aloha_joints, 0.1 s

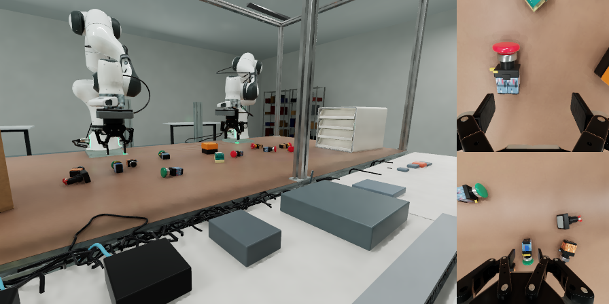R joints -6 10 3 -139 -1 151 2, 488 -556 88, 1 0 -100, -9 -100 0, 59. L joints -23 34 -23 -103 17 134 16, 464 63 97, 1 0 -100, -95 -31 -1, 83. Camera 1474 -734 245, -78 60 -17, 61 80 1
[-0.406, 0.600, -0.405, -1.794, 0.295, 2.338, 0.274, 0.93, -0.106, 0.180, 0.046, -2.434, -0.017, 2.632, 0.035, 0.66]

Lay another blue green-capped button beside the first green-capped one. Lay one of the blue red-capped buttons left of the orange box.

[-0.408, 0.594, -0.404, -1.800, 0.286, 2.338, 0.274, 0.94, -0.107, 0.174, 0.048, -2.446, -0.012, 2.632, 0.036, 0.65]
